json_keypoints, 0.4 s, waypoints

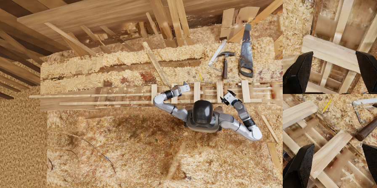R 182 -137 164, 58 54 -61, 74 -66 11, 62. L 192 188 120, 10 -2 -99, -94 -33 -9, 58. Camera 5 4 1690, 9 30 -95, 10 -95 -30
{"right": {"points": [112.6, -201.9, 237.2, 151.6, -109.8, 159.3, 212.3, -164.2, 168.4]}, "left": {"points": [179.9, 190.9, 239.7, 155.5, 175.7, 116.9, 228.5, 201.2, 123.7]}}

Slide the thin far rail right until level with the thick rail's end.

{"right": {"points": [130.2, -156.4, 229.8, 155.8, -68.1, 144.0, 218.1, -110.1, 152.6]}, "left": {"points": [170.3, 240.3, 250.3, 159.4, 210.5, 128.2, 230.1, 241.4, 139.2]}}
